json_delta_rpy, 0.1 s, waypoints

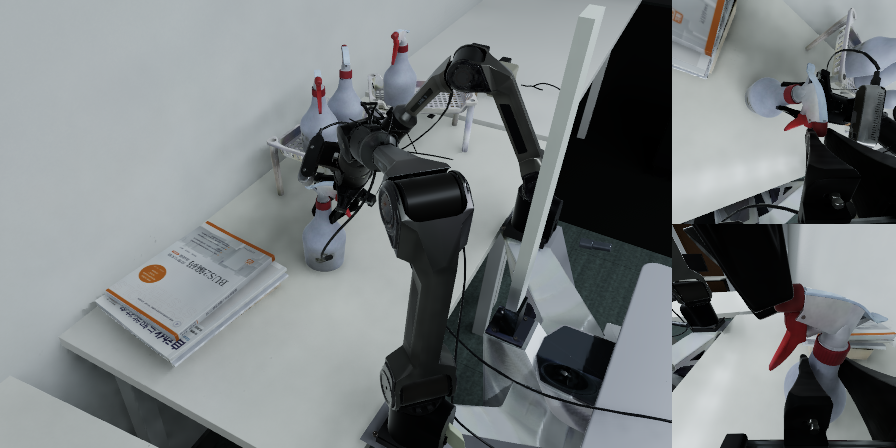R 341 2 121, 5 96 -28, 100 -5 0, 35. L 288 1 202, 37 -43 -82, 15 -84 52, 14. Camera -174 795 834, 41 -67 -62, -85 -52 0

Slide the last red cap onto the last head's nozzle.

{"right": {"position": {"x": -1.1, "y": -0.8, "z": -2.9}, "rotation": {"roll": -1.3, "pitch": 0.5, "yaw": -0.4}, "grip": 0.00}, "left": {"position": {"x": -1.9, "y": 1.6, "z": -1.4}, "rotation": {"roll": 0.6, "pitch": -2.7, "yaw": -2.6}, "grip": 0.07}}
